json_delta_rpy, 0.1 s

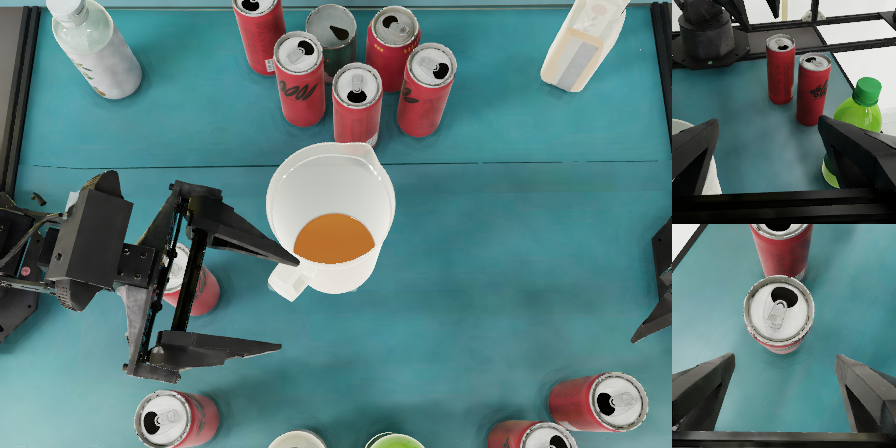R -119 -291 181, -33 49 -81, 83 56 0, 64. L -75 59 282, -17 -96 -21, -98 17 1, 64. Camera -165 6 807, 28 1 -96, 0 -100 -1

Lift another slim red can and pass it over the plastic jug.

{"right": {"position": {"x": -0.4, "y": -0.3, "z": 0.1}, "grip": 1.00}, "left": {"position": {"x": -0.4, "y": -0.6, "z": -0.7}, "rotation": {"roll": -0.3, "pitch": 0.0, "yaw": 0.1}, "grip": 1.00}}
